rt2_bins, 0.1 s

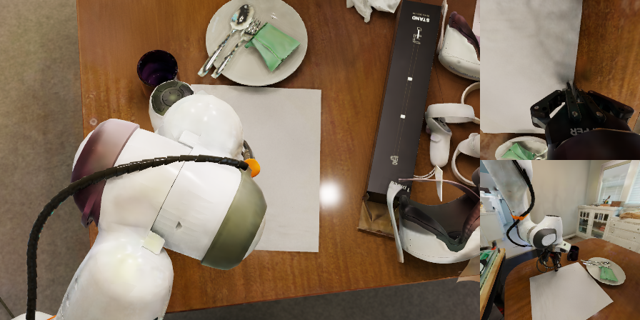R 451 -88 15, 1 0 -100, 0 100 0, 9. Camera 15 -216 1390, 31 1 -95, 4 -100 0

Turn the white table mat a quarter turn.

0 128 130 131 128 128 121 255
